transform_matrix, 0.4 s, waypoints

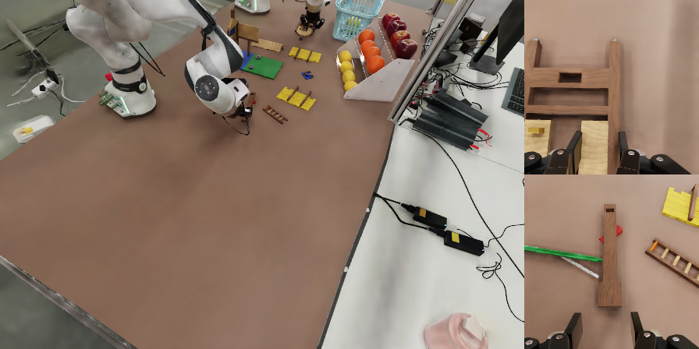R 427 -413 67, -5 60 -80, 93 31 17, 48. L 377 476 15, -8 41 -91, 98 19 0, 37. Camera 861 -1141 862, -23 53 -82, 88 47 6
right matrix: -0.353 0.934 -0.050 0.427 0.738 0.311 0.599 -0.413 0.575 0.174 -0.799 0.067; gripper: 0.048
left matrix: -0.168 0.983 -0.078 0.377 0.894 0.185 0.407 0.476 0.415 -0.001 -0.910 0.015; gripper: 0.037

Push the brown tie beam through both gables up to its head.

right matrix: -0.352 0.935 -0.051 0.427 0.738 0.311 0.600 -0.413 0.576 0.174 -0.799 0.067
left matrix: -0.092 0.988 -0.124 0.374 0.909 0.134 0.394 0.456 0.406 -0.076 -0.911 0.054; gripper: 0.025
